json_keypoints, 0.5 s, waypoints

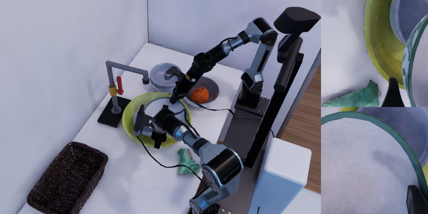R 272 -46 169, 38 36 -85, -3 -91 -40, 6. L 251 130 193, 23 -38 -90, 19 -89 42, 49. Camera -46 754 1186, 27 -57 -78, -90 -43 0
{"right": {"points": [225.9, -90.0, 270.9, 272.2, -34.6, 174.2, 271.5, -58.0, 163.9]}, "left": {"points": [223.3, 175.4, 300.4, 257.4, 99.1, 207.6, 244.4, 160.5, 178.2]}}

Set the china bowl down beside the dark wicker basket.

{"right": {"points": [225.8, -90.0, 270.8, 272.1, -37.2, 173.0, 271.6, -55.5, 164.9]}, "left": {"points": [228.7, 171.1, 272.3, 262.8, 93.6, 180.4, 249.9, 155.1, 150.2]}}
